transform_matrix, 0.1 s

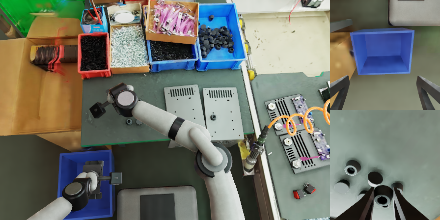R 538 128 56, 1 0 -100, 87 49 1, 24. L 274 242 -63, -1 -2 -100, -100 1 1, 89. Base. Camera 228 25 907, 32 -6 -94, -5 -100 5
right matrix: -0.495 0.869 0.012 0.538 0.869 0.495 -0.001 0.128 -0.007 0.010 -1.000 0.056; gripper: 0.024
left matrix: -0.007 -1.000 -0.008 0.274 -1.000 0.008 -0.021 0.242 0.022 0.007 -1.000 -0.063; gripper: 0.089
base: 0.000 0.000 0.000

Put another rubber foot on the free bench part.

right matrix: -0.509 0.861 -0.006 0.529 0.861 0.509 -0.005 0.159 -0.001 -0.007 -1.000 0.035; gripper: 0.013
left matrix: -0.007 -1.000 -0.008 0.274 -1.000 0.007 -0.021 0.242 0.021 0.008 -1.000 -0.063
base: 0.000 0.000 0.001
